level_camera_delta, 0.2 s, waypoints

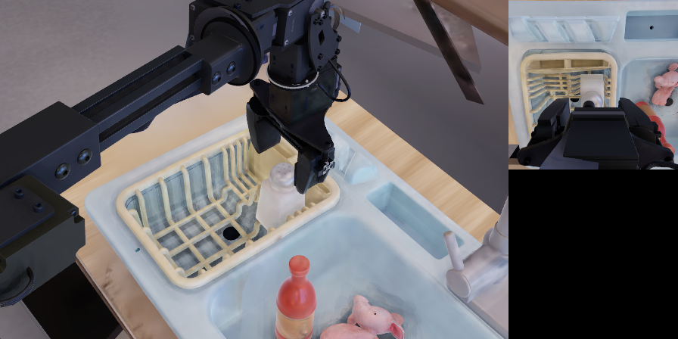R 28 421 406, 1 100 1, 59 1 -80, 51. Camera 569, 0 73 68, 100 0 0

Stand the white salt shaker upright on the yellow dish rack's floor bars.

R500531499496501502497
